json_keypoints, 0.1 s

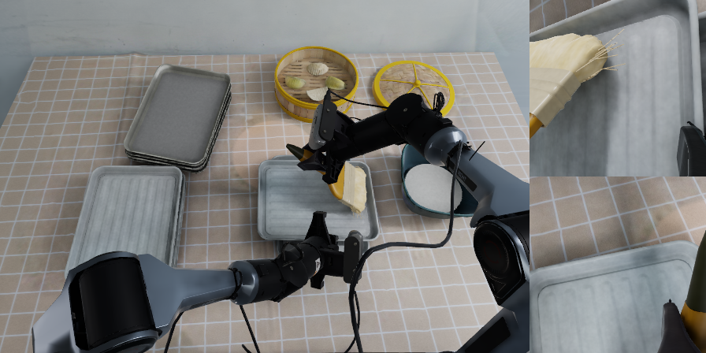R 383 -91 133, 15 67 -73, 97 -23 -1, 29. L 246 -146 32, 50 -52 -69, -80 3 -60, 6. Camera -3 -2 727, 50 -1 -86, -2 -100 0
{"right": {"points": [364.1, -171.4, 220.5, 358.6, -85.8, 133.1, 406.5, -97.2, 132.8]}, "left": {"points": [185.2, -83.8, 114.8, 235.5, -145.6, 24.2, 255.9, -146.4, 39.7]}}

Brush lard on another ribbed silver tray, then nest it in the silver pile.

{"right": {"points": [361.9, -176.1, 251.5, 370.3, -93.6, 164.2, 389.8, -98.2, 164.0]}, "left": {"points": [185.2, -83.8, 114.8, 237.7, -145.8, 26.0, 253.7, -146.4, 38.0]}}
